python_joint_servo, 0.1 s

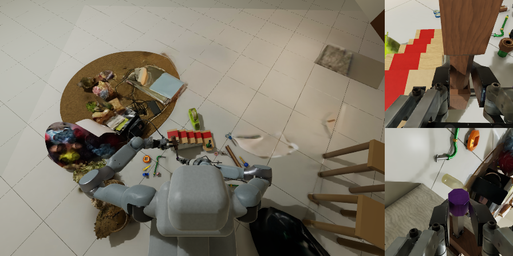R joints -32 53 -58 106 -77 -4 -25, 310 121 194, 35 70 -62, -13 69 71, 22. L joints 33 -26 32 -88 -40 -9 47, 410 143 270, 16 -85 -50, -98 -19 0, 22. Camera 27 25 1453, 41 -1 -91, 0 -100 2
right.servo_j([-0.561, 0.933, -1.020, 1.854, -1.340, -0.070, -0.429])
right.gripper.move(0.022)
left.servo_j([0.567, -0.452, 0.556, -1.538, -0.693, -0.152, 0.823])
left.gripper.move(0.022)

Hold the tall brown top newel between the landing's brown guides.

right.servo_j([-0.559, 0.934, -1.018, 1.851, -1.340, -0.069, -0.428])
right.gripper.move(0.000)
left.gripper.move(0.000)
